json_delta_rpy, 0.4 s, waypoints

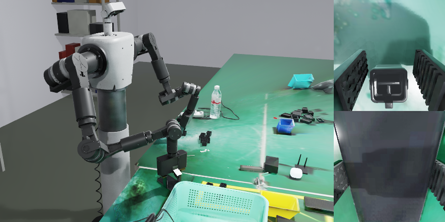R 488 -350 17, 0 0 -100, -57 -82 -1, 70. L 352 215 25, -32 1 -95, 0 100 1, 42. Camera 950 -1675 877, -32 88 -34, 94 35 0

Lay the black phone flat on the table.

{"right": {"position": {"x": -4.3, "y": 9.2, "z": 50.7}, "grip": 0.69}, "left": {"position": {"x": 32.9, "y": -2.7, "z": 44.8}, "rotation": {"roll": -0.3, "pitch": -0.2, "yaw": 0.1}, "grip": 0.52}}
